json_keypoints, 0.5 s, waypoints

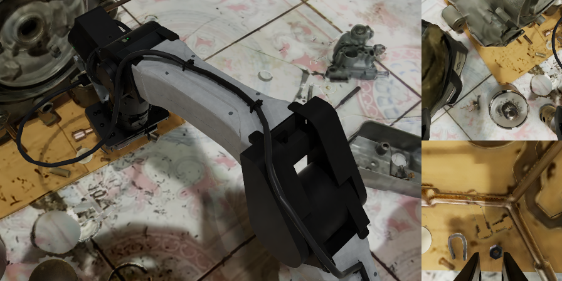R 412 63 29, 17 15 -97, 55 -83 -3, 19. L 275 316 299, 44 -4 -90, -2 -100 3, 98. Camera -9 -5 714, 51 -8 -85, -4 -100 7
{"right": {"points": [391.2, 45.0, 145.3, 401.4, 79.6, 29.2, 422.8, 47.2, 27.9]}, "left": {"points": [223.0, 319.9, 407.3, 274.2, 256.7, 301.1, 276.2, 374.7, 297.5]}}

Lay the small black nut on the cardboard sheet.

{"right": {"points": [376.3, -9.1, 221.0, 358.8, 53.1, 104.0, 424.1, -45.2, 101.5]}, "left": {"points": [222.9, 319.9, 407.5, 274.2, 256.6, 301.4, 276.3, 374.7, 297.8]}}
